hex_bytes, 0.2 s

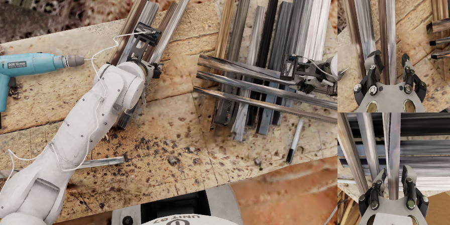R 395 884 244, -34 94 9, 24 -1 97, 44. L -55 844 289, 25 81 52, 90 0 -43, 52. Camera 930, 0 99 15, 100 0 0

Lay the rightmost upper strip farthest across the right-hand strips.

7FE8037F7800800800A077FE804807800800800920
